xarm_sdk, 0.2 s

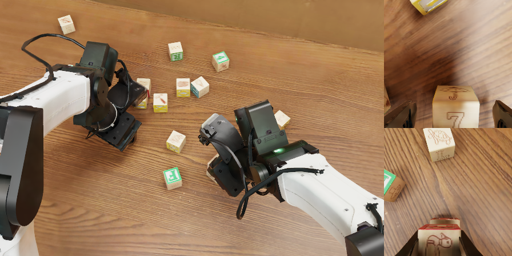R 363 42 55, 27 49 -83, 87 -49 -1, 29. L 404 259 24, 23 -9 -97, -35 -94 1, 58. Camera 2 10 819, 49 11 -87, 23 -97 0
right.set_servo_cartesian([363.0, 41.9, 55.0, -179.6, -33.9, 60.5])
right.set_gripper_position(254)
left.set_servo_cartesian([403.8, 258.6, 24.3, 179.5, -14.3, -20.1])
left.set_gripper_position(507)

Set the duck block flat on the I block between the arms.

right.set_servo_cartesian([368.3, 45.5, 49.8, -179.2, -33.7, 60.7])
right.set_gripper_position(153)
left.set_servo_cartesian([405.1, 256.4, 22.4, 179.5, -14.0, -20.7])
left.set_gripper_position(500)
